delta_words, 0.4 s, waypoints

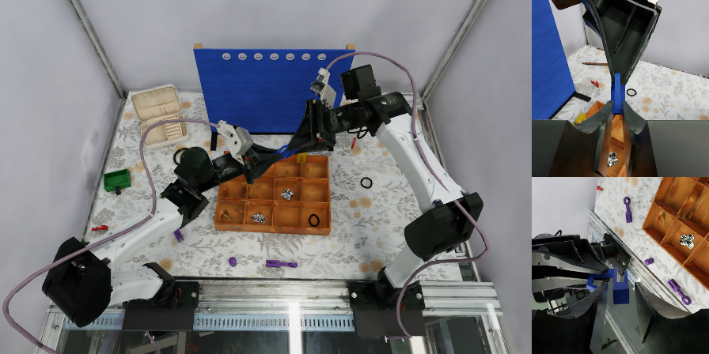R 73 666 469, -84 53 12, 55 80 23, 30. L 24 667 444, 90 -10 42, 42 -1 -91, 11. Camera 981, 0 87 50, 100 0 0

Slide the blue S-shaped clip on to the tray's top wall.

R left 7 down 3 away 4 tipaway 0 close 1 L right 0 tipaway 0 close 11
